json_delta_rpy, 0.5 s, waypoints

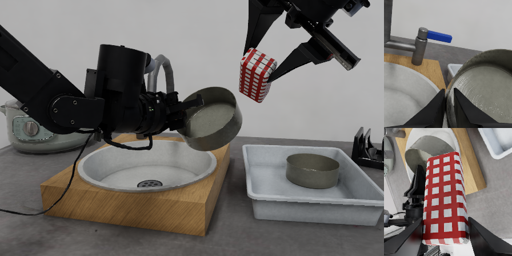R 229 -89 284, 39 53 -75, -37 -66 -65, 46. L 347 46 179, 92 -33 -22, -26 -91 31, 9. Camera -215 -75 311, 95 17 -26, 18 -98 0

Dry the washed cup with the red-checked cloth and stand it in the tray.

{"right": {"position": {"x": -3.7, "y": -31.6, "z": -28.4}, "rotation": {"roll": -17.2, "pitch": -28.5, "yaw": 24.6}, "grip": 0.00}, "left": {"position": {"x": -2.0, "y": 14.6, "z": -6.8}, "rotation": {"roll": -22.5, "pitch": 27.2, "yaw": -20.0}, "grip": 0.00}}
